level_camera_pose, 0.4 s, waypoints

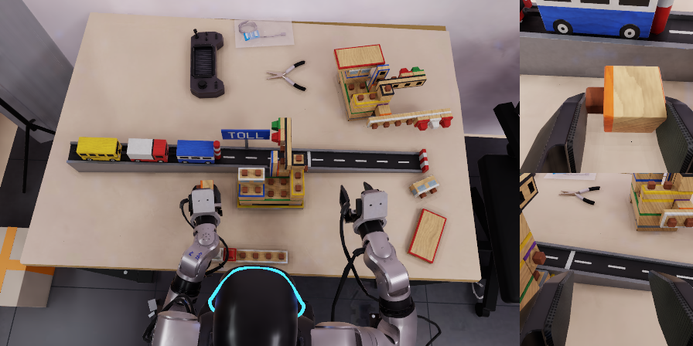R 216 831 268, -15 32 93, 99 2 15, 51. L -141 933 299, -12 40 91, 99 8 10, 42. Camera 985, 0 94 34, 100 0 0
R554708317485532593599502515051 L465733325488540591599508510042

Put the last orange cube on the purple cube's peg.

R530704311444541572582514556052 L468724317516517597593529479000
